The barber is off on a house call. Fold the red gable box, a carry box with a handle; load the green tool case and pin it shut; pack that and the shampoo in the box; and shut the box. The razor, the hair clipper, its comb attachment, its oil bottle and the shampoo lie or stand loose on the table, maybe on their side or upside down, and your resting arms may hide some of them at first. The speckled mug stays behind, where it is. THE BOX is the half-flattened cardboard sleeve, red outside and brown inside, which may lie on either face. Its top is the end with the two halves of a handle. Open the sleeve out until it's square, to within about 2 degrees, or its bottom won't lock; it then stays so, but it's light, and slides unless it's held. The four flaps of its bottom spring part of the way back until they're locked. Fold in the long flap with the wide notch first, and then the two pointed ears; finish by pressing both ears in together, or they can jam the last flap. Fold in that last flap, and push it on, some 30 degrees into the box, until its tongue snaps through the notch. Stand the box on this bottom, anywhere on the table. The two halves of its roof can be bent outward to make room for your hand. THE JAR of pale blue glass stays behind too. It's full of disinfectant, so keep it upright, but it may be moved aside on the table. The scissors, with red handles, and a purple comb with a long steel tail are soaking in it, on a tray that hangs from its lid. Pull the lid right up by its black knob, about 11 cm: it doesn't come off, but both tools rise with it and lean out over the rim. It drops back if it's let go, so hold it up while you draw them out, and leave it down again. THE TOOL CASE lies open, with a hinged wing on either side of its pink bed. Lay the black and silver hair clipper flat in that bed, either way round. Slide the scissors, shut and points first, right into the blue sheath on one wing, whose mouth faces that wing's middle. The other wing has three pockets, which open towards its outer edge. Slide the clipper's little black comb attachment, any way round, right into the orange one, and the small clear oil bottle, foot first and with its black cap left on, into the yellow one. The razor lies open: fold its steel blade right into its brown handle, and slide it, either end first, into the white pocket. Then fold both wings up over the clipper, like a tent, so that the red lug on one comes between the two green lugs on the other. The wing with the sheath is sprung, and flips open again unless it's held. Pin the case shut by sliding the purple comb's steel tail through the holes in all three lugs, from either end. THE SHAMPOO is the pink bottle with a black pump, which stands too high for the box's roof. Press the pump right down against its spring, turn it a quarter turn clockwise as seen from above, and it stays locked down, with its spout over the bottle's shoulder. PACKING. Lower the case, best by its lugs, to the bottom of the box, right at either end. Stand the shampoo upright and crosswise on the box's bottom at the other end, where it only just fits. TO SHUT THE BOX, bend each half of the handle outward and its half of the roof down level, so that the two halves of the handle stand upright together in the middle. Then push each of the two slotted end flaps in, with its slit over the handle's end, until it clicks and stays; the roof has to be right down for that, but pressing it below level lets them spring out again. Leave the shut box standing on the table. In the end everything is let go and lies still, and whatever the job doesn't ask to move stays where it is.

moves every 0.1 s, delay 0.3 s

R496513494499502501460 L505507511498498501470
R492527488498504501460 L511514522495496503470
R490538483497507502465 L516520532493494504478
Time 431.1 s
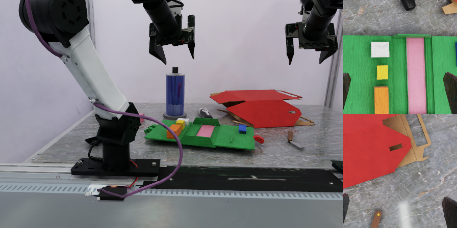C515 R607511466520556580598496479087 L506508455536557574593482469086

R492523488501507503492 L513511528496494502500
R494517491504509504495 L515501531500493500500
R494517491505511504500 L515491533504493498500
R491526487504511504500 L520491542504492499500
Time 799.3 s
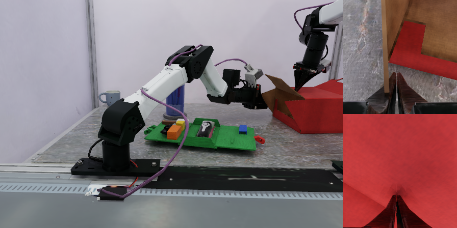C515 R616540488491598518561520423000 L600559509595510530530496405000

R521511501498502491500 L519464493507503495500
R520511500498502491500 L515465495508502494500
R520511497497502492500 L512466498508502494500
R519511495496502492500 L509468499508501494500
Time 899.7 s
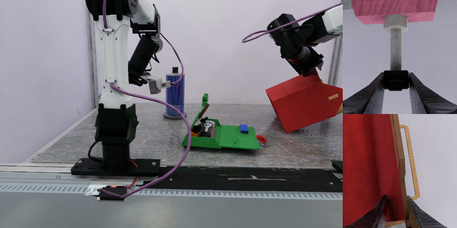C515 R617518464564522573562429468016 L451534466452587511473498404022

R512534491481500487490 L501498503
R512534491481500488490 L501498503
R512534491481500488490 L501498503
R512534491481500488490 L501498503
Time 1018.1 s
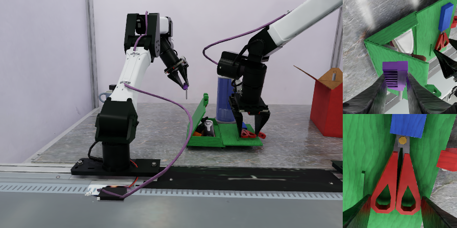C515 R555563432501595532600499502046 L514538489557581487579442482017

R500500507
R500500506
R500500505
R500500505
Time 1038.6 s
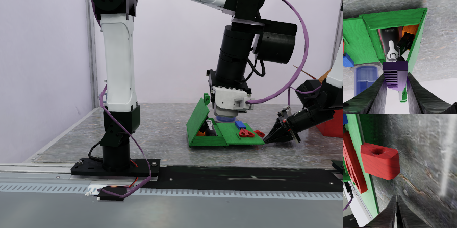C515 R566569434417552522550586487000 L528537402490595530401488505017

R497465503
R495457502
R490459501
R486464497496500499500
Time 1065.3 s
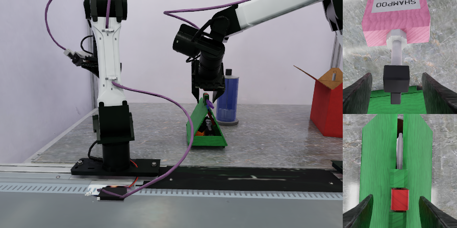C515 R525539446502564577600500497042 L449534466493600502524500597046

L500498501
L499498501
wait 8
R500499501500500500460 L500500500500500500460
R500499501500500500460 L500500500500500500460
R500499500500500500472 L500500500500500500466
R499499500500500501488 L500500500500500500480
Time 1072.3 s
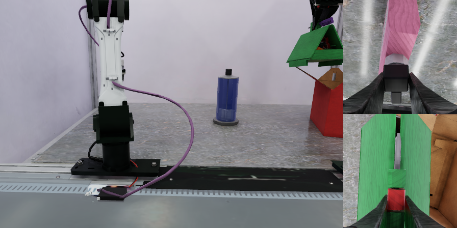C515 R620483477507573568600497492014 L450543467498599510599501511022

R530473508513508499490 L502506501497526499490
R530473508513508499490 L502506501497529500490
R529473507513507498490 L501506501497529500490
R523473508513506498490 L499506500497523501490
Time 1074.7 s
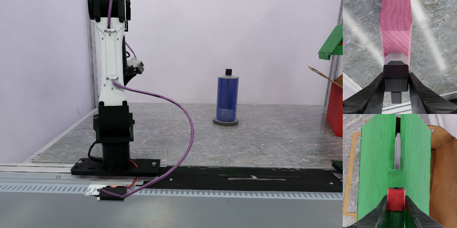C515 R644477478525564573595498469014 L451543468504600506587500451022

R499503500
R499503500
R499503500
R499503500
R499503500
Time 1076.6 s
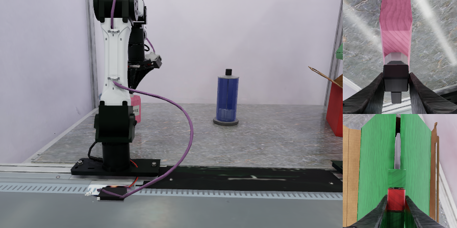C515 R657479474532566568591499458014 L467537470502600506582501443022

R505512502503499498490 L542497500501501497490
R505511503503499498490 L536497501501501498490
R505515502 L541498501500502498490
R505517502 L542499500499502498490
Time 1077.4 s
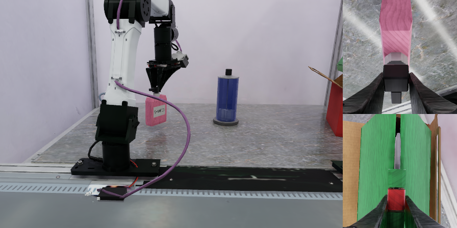C515 R658488473531567568591500458014 L489537470503600506576501435022

R504517501502499498490 L525498498
R505519501502498498490 L512499497
R504516501502498498490 L504498497
R504509501502498498490 L503503497
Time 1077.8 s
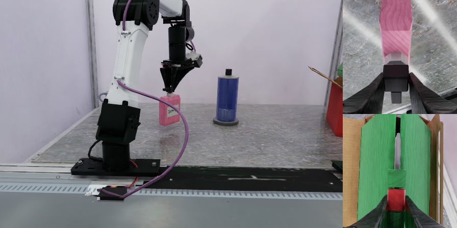C515 R659493473531567567591500458014 L500537470504600506574501432022

R503502503502499498490 L502507498
R502500502503499498490 L502511498
R502501501 L502513497
R501502500 L502515497
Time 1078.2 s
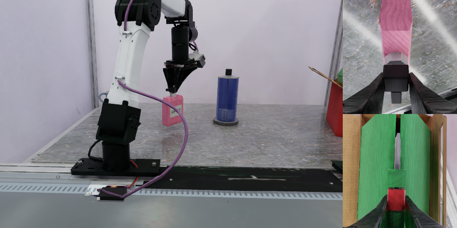C515 R660497472531567567591499458014 L502537470504600506574501433022

R501502500 L502513498
R501502500 L503513499
L502512499
L502512499
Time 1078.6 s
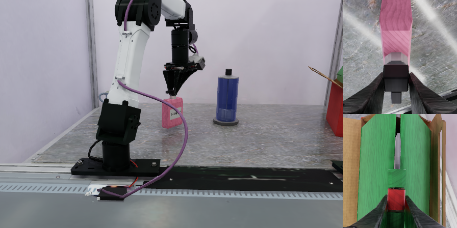C515 R660497473532565569591499459014 L502539470504600505574501433022

L502510498
L502507498
L502506498
L502505497
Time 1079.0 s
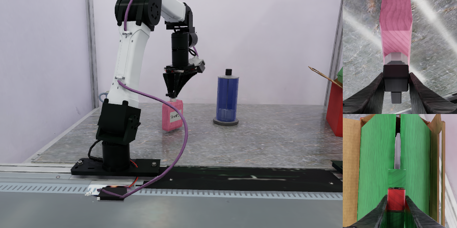C515 R660497473532565569591499459014 L502542470504600505574501433022

L502505497
L502505497
L502503497
L502500499
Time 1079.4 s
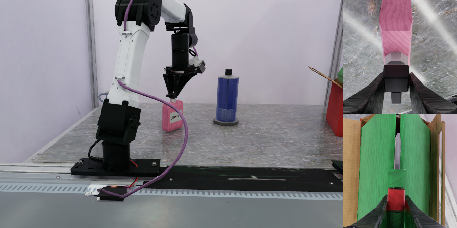C515 R660497473532565569591499459014 L502542470504600506574501433022

L502500499
hold
hold
hold
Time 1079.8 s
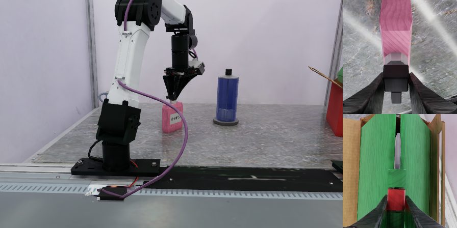C515 R660497473532565569591499459014 L502543469504600505575501434022

hold
hold
R500506500 L501500500500500500523
R500511500 L501500500500500500523
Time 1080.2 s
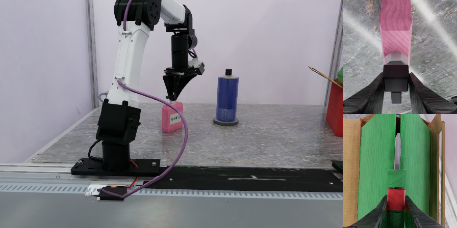C515 R660497473532565569591499459014 L502543469504600506575501434022

R500516500 L501492500500500500522
R500517501 L500483499
R501514503 L494469498501498500500
R501511504 L488457497503496499500
R502505505 L485458496503495500500
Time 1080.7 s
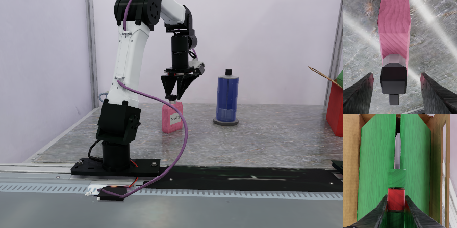C515 R660502472531566568591499459014 L502543469504600506575501434043

R502509505 L473463491507490499500
R502514504 L461470488510485499500
R501513504 L466479489508487499500
R501516503 L463483491510486499500
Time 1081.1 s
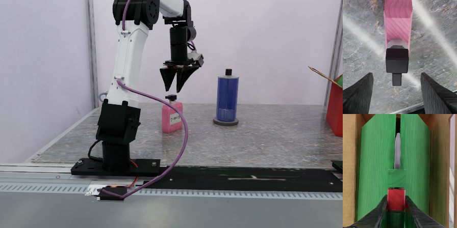C515 R660507472531566568591499459014 L500535470506599509577501437043

R502516504 L464487497512485499500
R502511505 L470494497509488500500
R502513504 L465490498511486500500
R502515505 L463486501514485500500
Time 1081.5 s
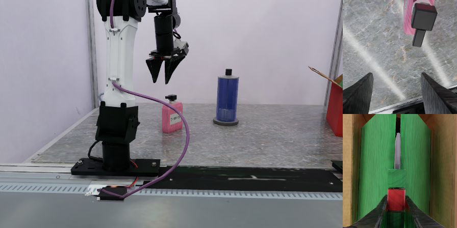C515 R660513472531567568591499459014 L489530465508598518586503449043

R502511505 L469491501511487501500
R502514504 L464488500512485500500
R502516504 L463487500513485500500
R503511505 L469492500510488500500
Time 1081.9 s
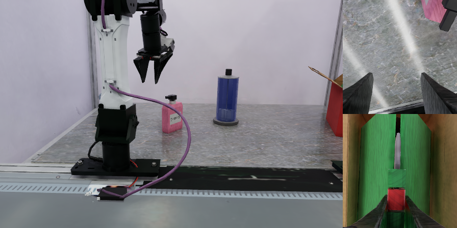C515 R659519472531566568591499459014 L481528463507596527592504460043

R502515504 L465489499511486500500
R502516505 L464487500513486500500
R503512505 L471492500510488500500
R502510504 L466489499512486500500
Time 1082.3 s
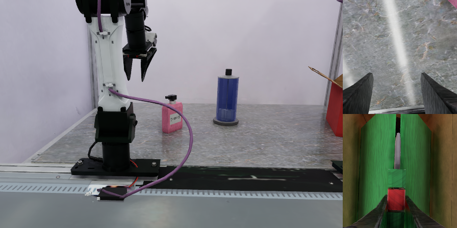C515 R659525471531567568591499459014 L469525461503592538597507477043

R502507505 L465487500513486499500
R503503506 L472491501510489499500
R502505505 L468489500511488499500
R502506504 L473490502511490500500
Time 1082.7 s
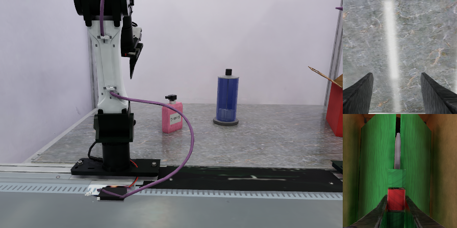C515 R659529471531566568591499459014 L460523459499589546599507490043

R502508503 L472491501510490499500
R501507502 L478491502508493500500
R501505503 L482491505508495500500
R501502503 L485493505507496501500
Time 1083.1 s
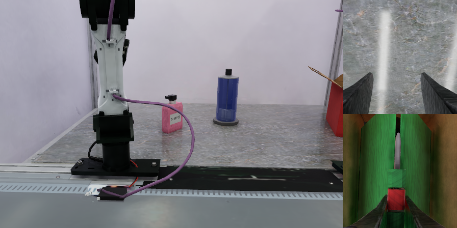C515 R660531472532565569591499459014 L450521457493584554600504506043

R502501503 L484494503507495501500
R502502503 L483493503506495501500
R501502503 L485492504506496501500
R501502503 L487493504505497501500
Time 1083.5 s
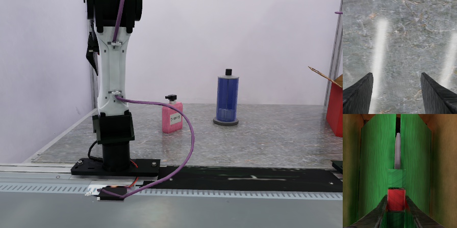C515 R660531472532565569591499459014 L446520457491581557599502512043

R501503502 L487493504505497501500
R501503501 L487493503505497501500
R500504501 L489494503505498502500
R500503501 L492495504504499502500
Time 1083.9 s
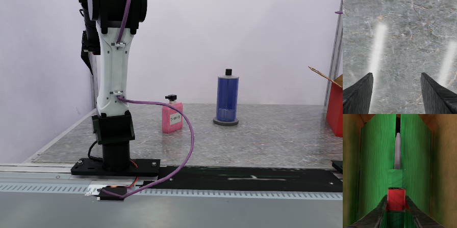C515 R660531472532564570591499459014 L442519456488579560598501518043

R500503501 L495495505503500502500
R500502500 L495495505502500502500
L495495505
L495495505
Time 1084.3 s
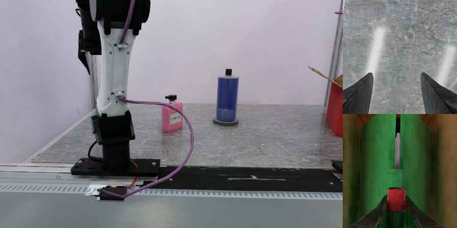C515 R660532473532564569591499459014 L441519456487578561598500520043

L495495505
L496496504
L496497503
L497497502
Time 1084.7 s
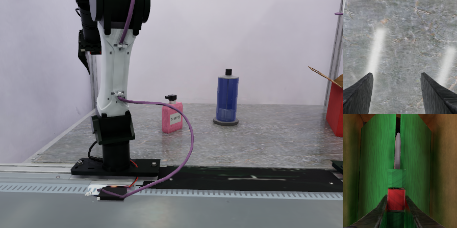C515 R660532473532565569591499459014 L440518456487578562598500520043

L497497502
L498497501
L498497501
L499497500
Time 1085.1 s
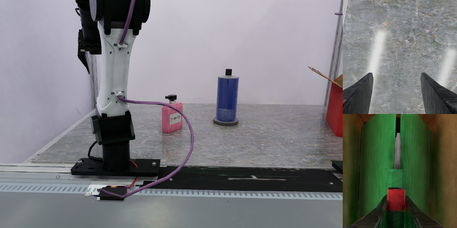C515 R660532473532565569591499459014 L440518457487577562598500520043

hold
hold
hold
hold
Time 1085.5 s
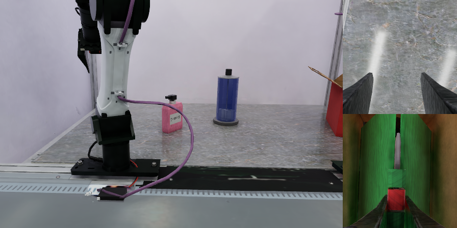C515 R660532473532565569591499459014 L440517458487577563598501520043

hold
R489499504500496500490
R479499508500493500490
R469499511500490500490
R462499513500488500490
R458499513500488500490
R459500511500488501490
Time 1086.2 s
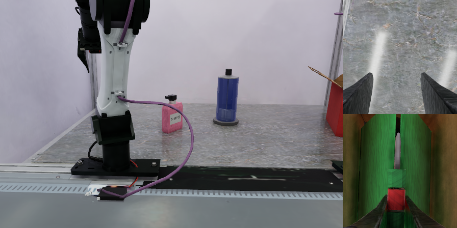C515 R658532473530565570592498462014 L440517458486577563598501520043

R460500509500489501490
R461500508500489501490
R460500507500489501490
R459500506500488501490
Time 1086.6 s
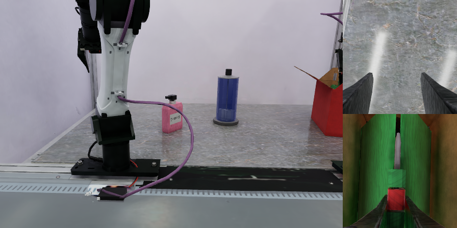C515 R648532477522565573596498472014 L440517458486577563598501520043

R459500504500488500490
R458500503500489501490
R458500502500489501490
R458500501500489501490
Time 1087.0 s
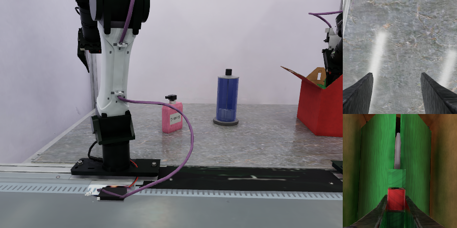C515 R636532480513565575599498484014 L440517458486577563598501520043

R461500499499489501490
R464500498499490501490
R471500498499492501490
R481502495500495501490
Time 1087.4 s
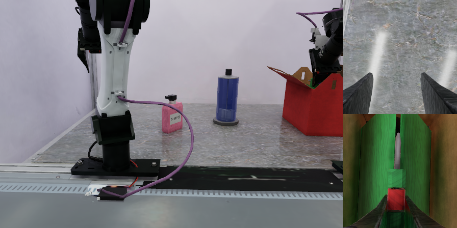C515 R624532481504565576600498496014 L440517458486577563598501520043

R489504493
R494505491
R495507488
R495506488
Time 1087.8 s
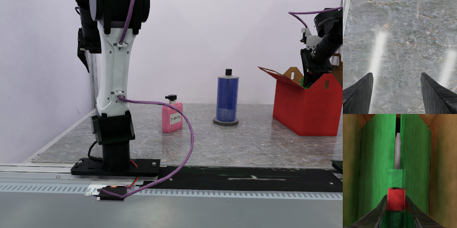C515 R619532481500565576600498502014 L440517458486577563598501520043

R496503489
R496501492
R496502494
R496504496
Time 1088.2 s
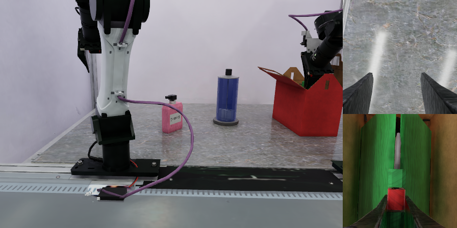C515 R619534478500566575600498502014 L440517457487577563598501520043

R496506496
R496507496
R496505497
R496503497
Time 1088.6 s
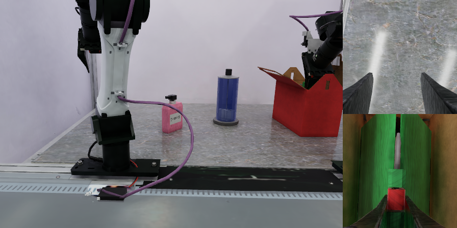C515 R619535477499566575600498502014 L440517457487577563598501520043

R496501497
R496501498
R496500498
R496500498
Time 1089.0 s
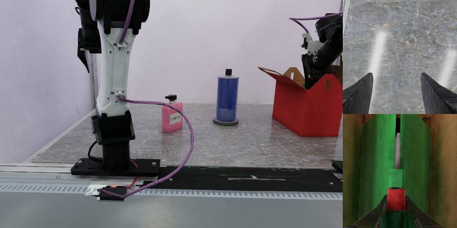C515 R619536477499566575600499502014 L440517457487577563598501520043

R496500498
R497499498
R497499499
R497499500
R498500500
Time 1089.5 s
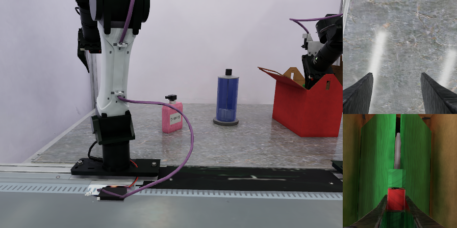C515 R619537476499565576600499502014 L440517457487577563598501520043

hold
hold
hold
hold
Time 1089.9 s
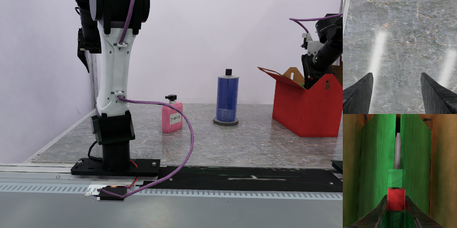C515 R618536476499565576600499503014 L440517457487577563598501520043

R501500498
R502500496
R502500494
R503501493
R504503495
R504505496
R504506498
R504507498
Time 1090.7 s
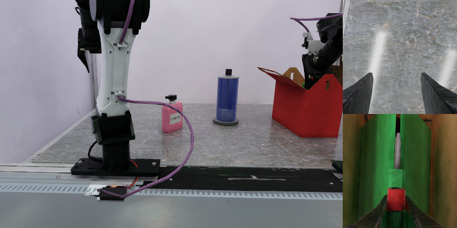C515 R618536475498564577600499504014 L440517457487577563598501520043

R504507499
R504507499
R504505500
R504504500
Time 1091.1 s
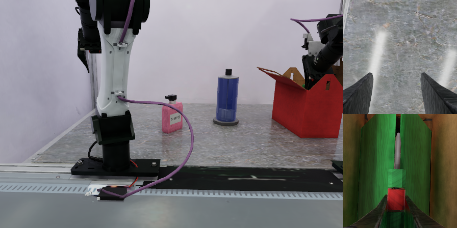C515 R618537474497564577600499504014 L440517457487577563598501520043

R505504500
R505504500
R505504500
R504504500
